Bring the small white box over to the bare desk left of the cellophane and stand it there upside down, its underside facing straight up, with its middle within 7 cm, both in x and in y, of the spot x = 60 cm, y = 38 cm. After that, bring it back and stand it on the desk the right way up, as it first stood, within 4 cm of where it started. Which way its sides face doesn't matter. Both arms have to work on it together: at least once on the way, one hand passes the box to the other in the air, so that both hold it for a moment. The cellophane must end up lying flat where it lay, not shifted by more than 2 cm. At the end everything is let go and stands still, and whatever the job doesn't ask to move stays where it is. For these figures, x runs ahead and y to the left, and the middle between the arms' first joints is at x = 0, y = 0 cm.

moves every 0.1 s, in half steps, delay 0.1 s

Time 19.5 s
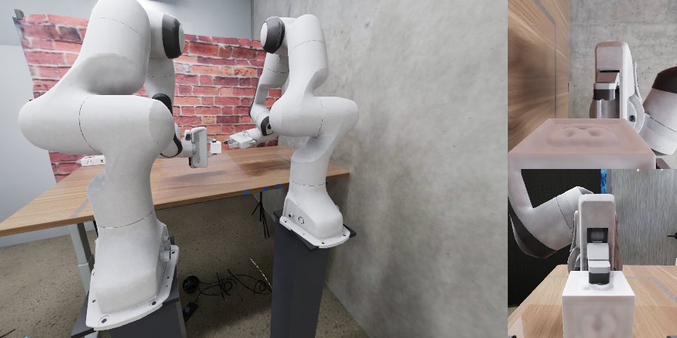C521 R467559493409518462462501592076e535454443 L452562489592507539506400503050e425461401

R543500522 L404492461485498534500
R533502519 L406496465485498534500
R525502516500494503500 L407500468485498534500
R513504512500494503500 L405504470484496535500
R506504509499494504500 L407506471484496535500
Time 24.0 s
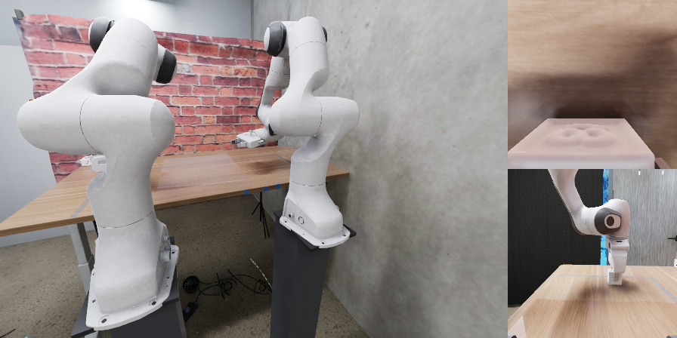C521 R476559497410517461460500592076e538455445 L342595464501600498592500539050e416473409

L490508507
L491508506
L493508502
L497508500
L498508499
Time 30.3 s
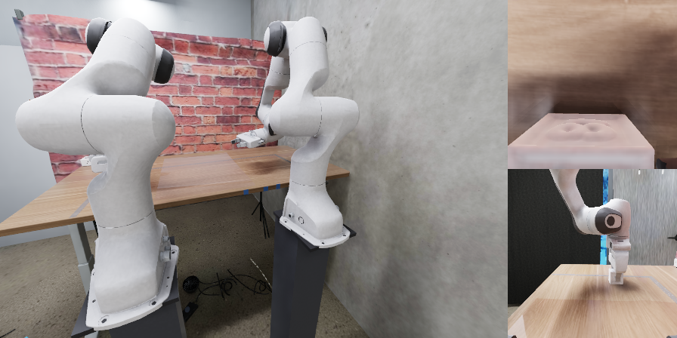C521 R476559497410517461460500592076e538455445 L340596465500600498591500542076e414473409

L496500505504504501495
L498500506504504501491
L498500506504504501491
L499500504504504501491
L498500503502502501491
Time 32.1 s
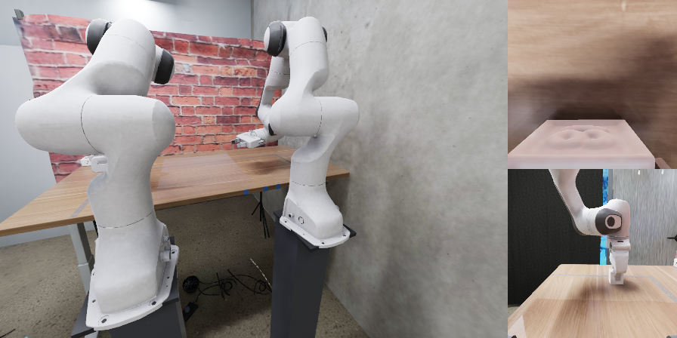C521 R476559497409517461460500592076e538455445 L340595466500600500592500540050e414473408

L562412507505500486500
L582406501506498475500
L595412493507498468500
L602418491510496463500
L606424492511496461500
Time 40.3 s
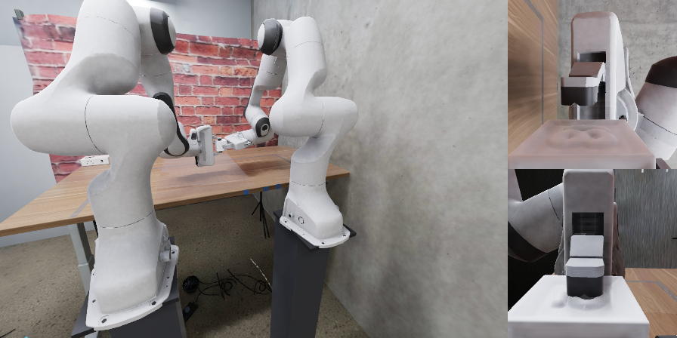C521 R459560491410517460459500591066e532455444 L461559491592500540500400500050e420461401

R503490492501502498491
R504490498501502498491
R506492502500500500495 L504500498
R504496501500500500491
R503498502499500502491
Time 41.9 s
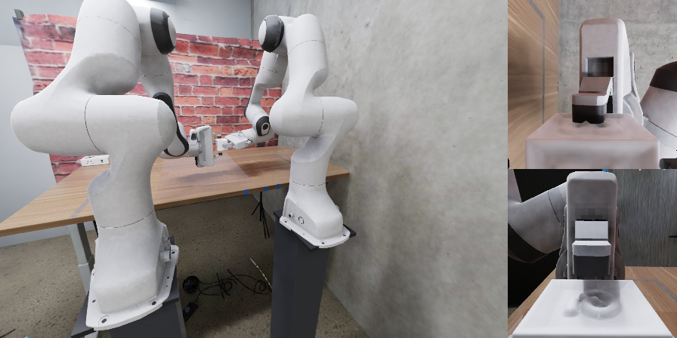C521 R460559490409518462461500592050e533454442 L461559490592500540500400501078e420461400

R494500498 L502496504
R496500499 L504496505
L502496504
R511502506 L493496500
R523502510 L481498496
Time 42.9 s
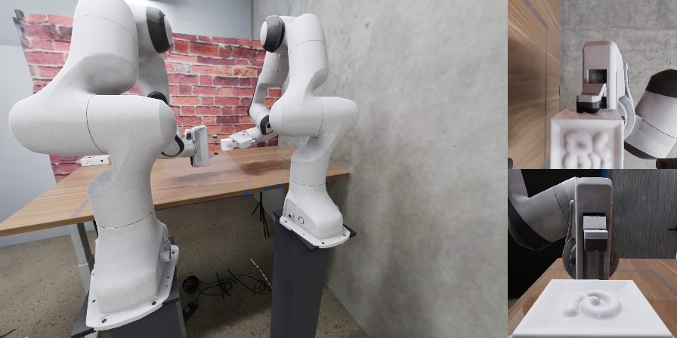C521 R468559494411524462461500592050e535453442 L454559489591501542500400501076e417460399

R602508516517498463500 L457496453
R602512506517498460500 L468496456
R604516495517498460500 L476496462
R607520487515498459500 L485496469504504501500
R606520484515498459500 L492496477504504501500
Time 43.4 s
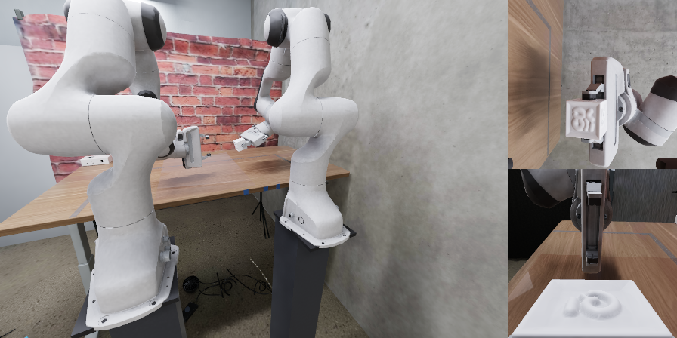C521 R485561499418545465461500592050e538449437 L447559484591501542500400502076e414459397

R608520483517498460500 L496496482503506500500
R608520483517498460500 L498496483503506500500
R608518483517500460500 L496498485
R608518483517500460500 L497498488
R606518482517498460500 L499500492
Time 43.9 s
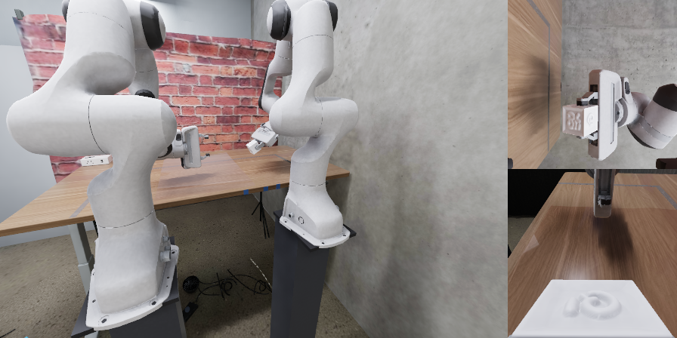C521 R503565500431566471461500592050e540445431 L446558482591500541500400501076e414458396

R606518482517498460500 L501500496
R606518482515498459500 L504500498
R606518482515498459500 L504500501
R605516483517498460500
R605516483517498460500
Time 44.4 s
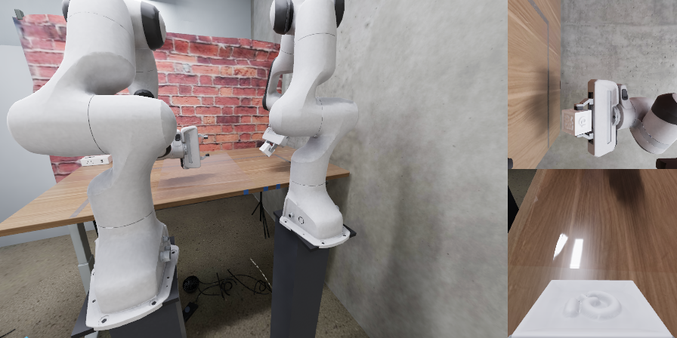C521 R522568500449583478461500592050e542442426 L446558481592500540500400500076e414458396

R605516483517498460500
R605516483517498460500
R603516482516498462500
R603516482516498462500
R603516482516498462500
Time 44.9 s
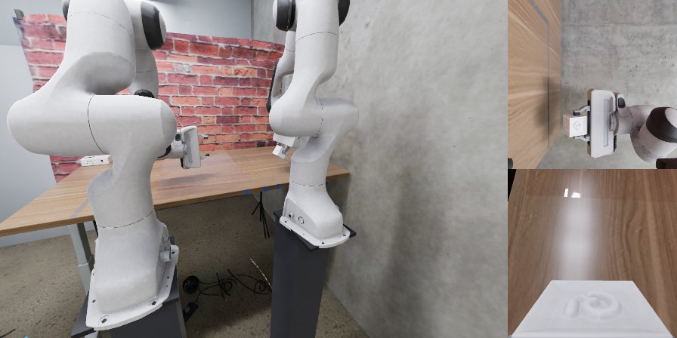C521 R540571500470595488461500592050e544441422 L446558481592500540500400500076e414458396

R602516484516498462500
R602518484516496462500
R601518485516496462500
R598528486516496462500
R595536486516498462500
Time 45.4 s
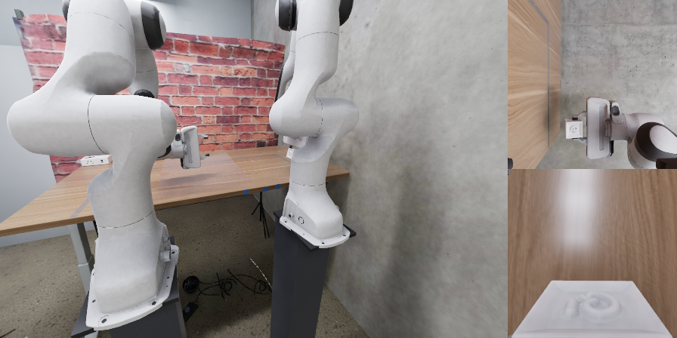C521 R558574500493600498461499592050e546441422 L446558481592500540500400500076e414458396

R584554488515498464500
R570570490512498467500
R543562492508496476500
R526566495504496485500
R520562497500494490500
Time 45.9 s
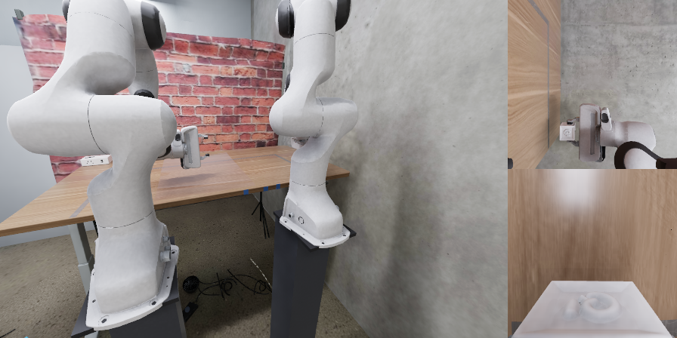C521 R571581499512599506462499593050e546443427 L446558481592500540500400500076e414458396

R518554499500496493500
R516550499499496494500
R515546504501496496500
R514542505
R512534504
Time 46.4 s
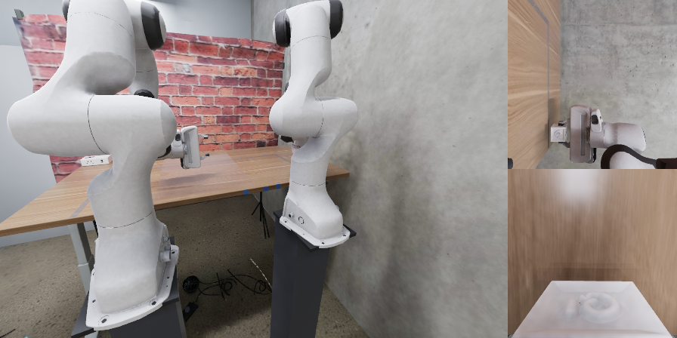C521 R573589498515599507461499592050e545447435 L446558481592500540500400500076e414458396

R510532503
R509532504
R508528503
R508530503
R508532503
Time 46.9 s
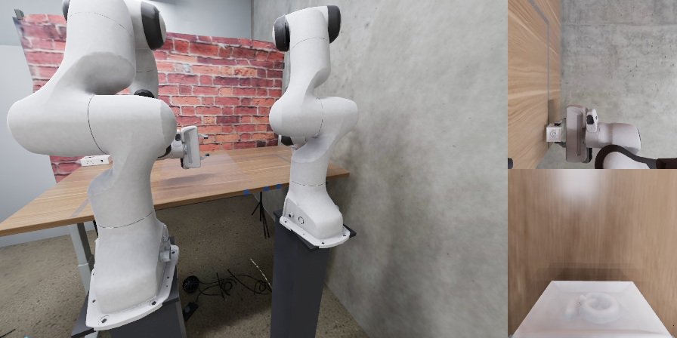C521 R573592498515599507461499592050e545449438 L446558481592500540500400500076e414458396

R508528503
R508524503
R508518503
R508514503
R506514502
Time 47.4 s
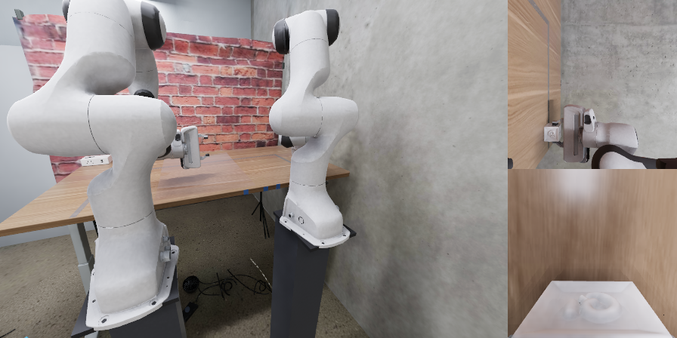C521 R573594498515599507461499592050e545451440 L446558481592500540500400500076e414458396

R506514499
R504514498
R504514498
R504514498
R501506498498498499528
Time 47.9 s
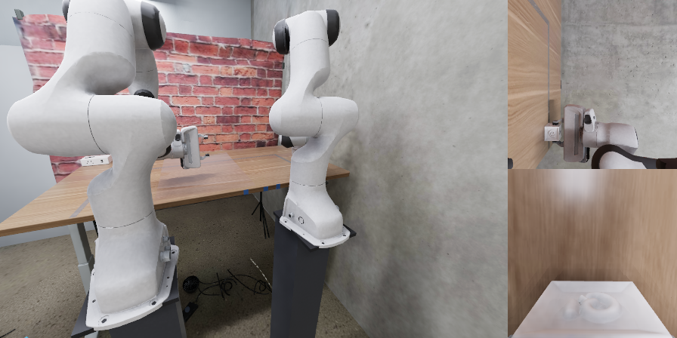C521 R574594499515599508461499592050e545451440 L446558481592500540500400500076e414458396

R500500500498498499528
R500498500498498499520
R500496500
R497484498
R495474496
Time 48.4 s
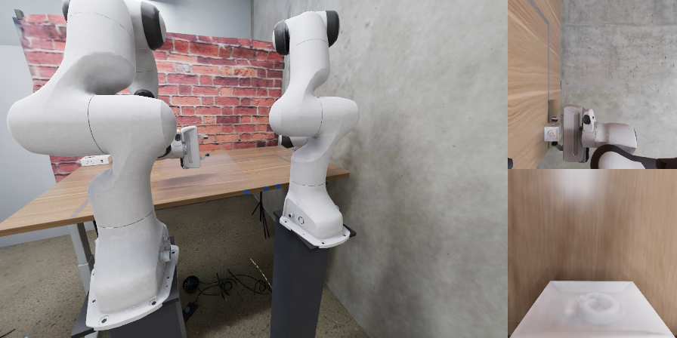C521 R574595499515599508461499592076e545451440 L446558481592500540500400500076e414458396

R494452495
R490432493
R490410490
R489396484
R488398479
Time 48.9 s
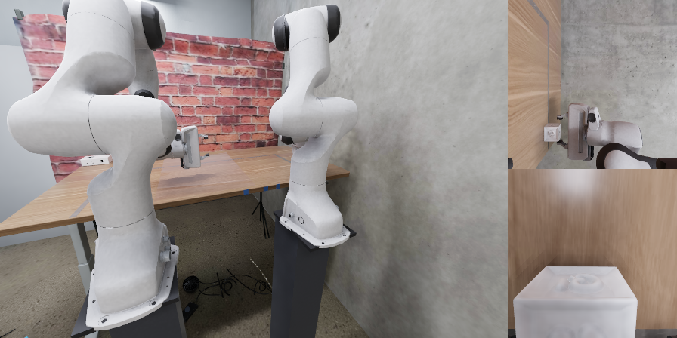C521 R574588501516598509461498592076e545448436 L446558481592500540500400500076e414458396

R490404473
R490422470
R490438470
R490460470493498502500
R489474472494498501500
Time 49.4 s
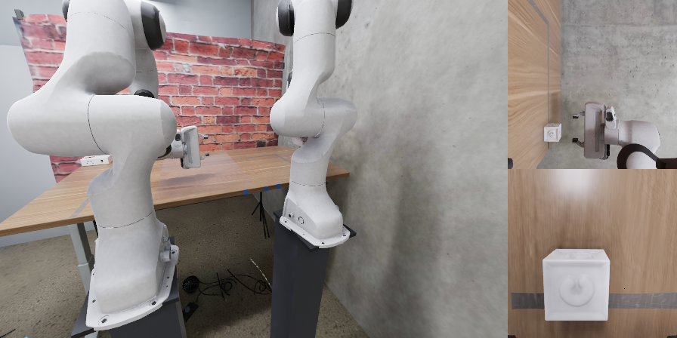C521 R574575502516598509461498592076e546442424 L446558481592500540500400500076e414458396

R489484472
R490490473
R492490474
R492490474
R493488480
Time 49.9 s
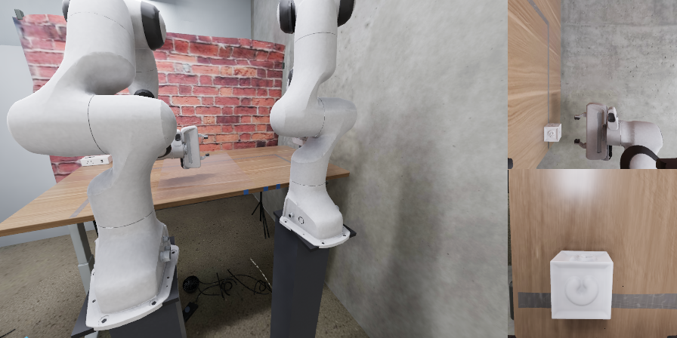C521 R574574500516598508460499592076e547441422 L446558481592500540500400500076e414458396

R494490485
R496492492
R500496497
hold
R500504503
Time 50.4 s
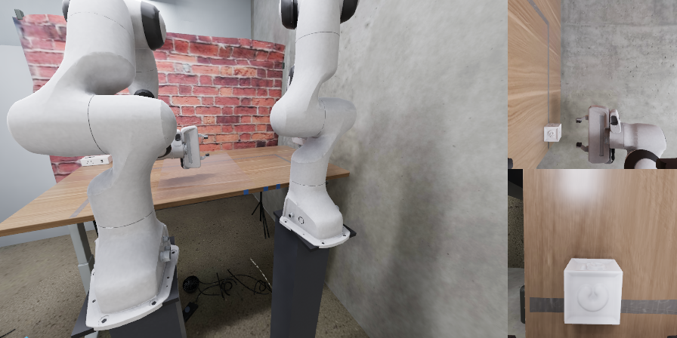C521 R573572498516599507460500592076e548439418 L446558481592500540500400500076e414458396

R502504504
R502504504
R502504504
R502504504
R502504504
R502504504
R502504504
R502504504
R502502504
R501502506
R501500506
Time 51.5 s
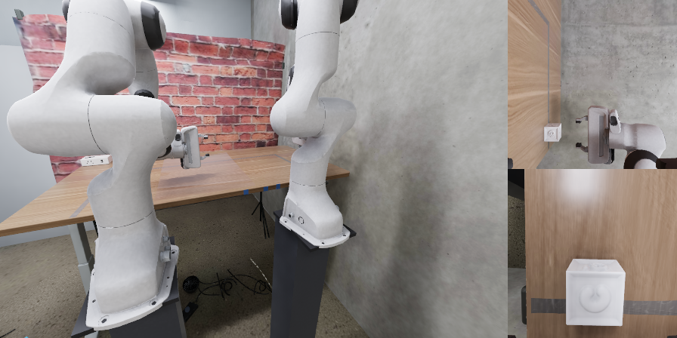C521 R573573497516599507460500592076e548439418 L446558481592500540500400500076e414458396

R501500506
hold
hold
hold
hold
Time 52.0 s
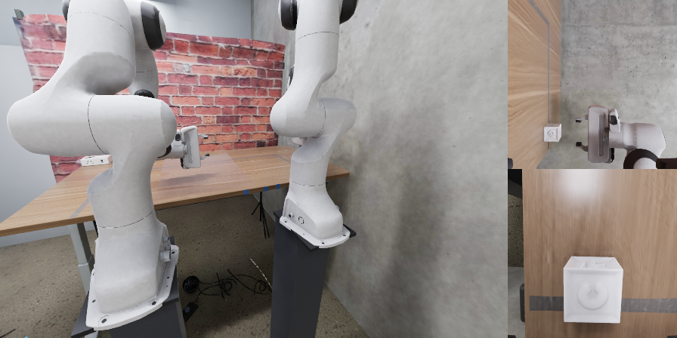C521 R573573498516598507460500592076e547439419 L446558481592500540500400500076e414458396

hold
hold
hold
hold
hold
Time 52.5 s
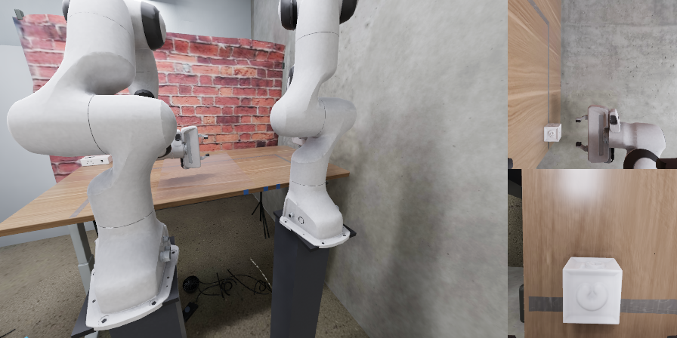C521 R573573498516598507460500592076e547439419 L446558481592500540500400500076e414458396

hold
hold
hold
hold
hold
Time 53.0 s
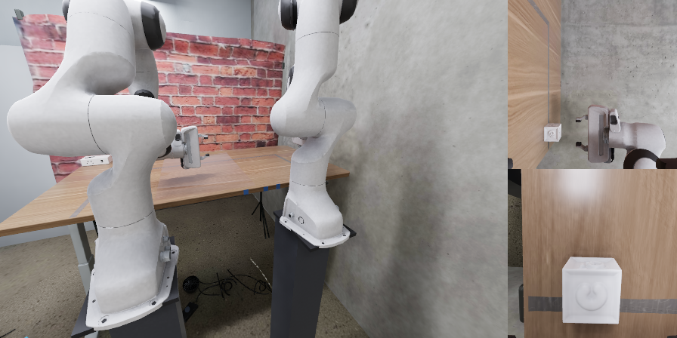C521 R573573498516598507460500592076e547439419 L446558481592500540500400500076e414458396

done
